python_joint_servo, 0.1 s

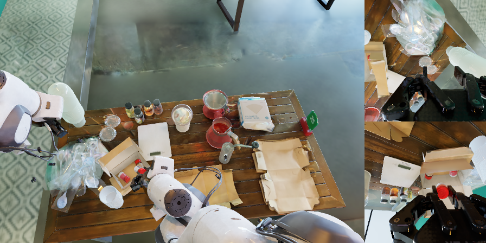R joints -56 -16 115 -153 10 196 18, 346 151 171, 51 39 -77, -56 83 5, 27. L joints -44 -34 53 -136 34 125 36, 483 419 322, 24 6 -97, 72 66 22, 58. Camera 44 9 1053, 50 -2 -87, -7 -100 -2
right.servo_j([-0.982, -0.274, 2.004, -2.675, 0.179, 3.425, 0.322])
right.gripper.move(0.027)
left.servo_j([-0.770, -0.585, 0.934, -2.379, 0.599, 2.181, 0.631])
left.gripper.move(0.058)

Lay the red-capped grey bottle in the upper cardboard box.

right.servo_j([-1.013, -0.315, 2.052, -2.654, 0.167, 3.442, 0.344])
right.gripper.move(0.000)
